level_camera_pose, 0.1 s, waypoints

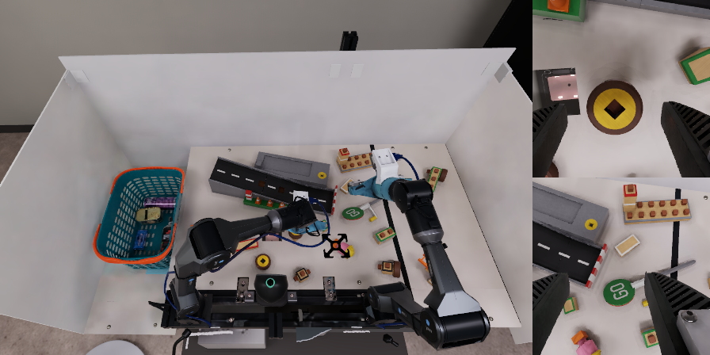R 283 753 481, -9 78 62, 99 -1 15, 66. L 82 940 418, 1 97 26, 100 1 -9, 81. Camera 1006, -2 83 56, 100 2 0
R571688370491578562599499515066 L521735354501597526600501491081

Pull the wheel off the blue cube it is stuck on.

R571688370491578562599499515067 L521737354501596527600502491081
